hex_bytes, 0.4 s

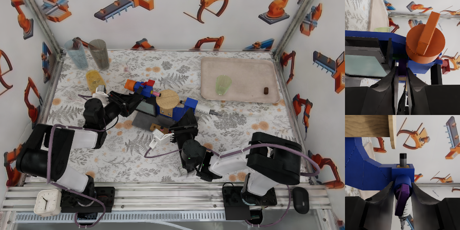R 73 754 432, -19 0 98, 0 -100 0, 24. L -116 778 515, 61 8 79, 2 -100 8, 11. Camera 954, 2 87 49, 100 -2 0

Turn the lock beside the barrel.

85481B9417F08A7804FFF90181F83C7E388680FFFF
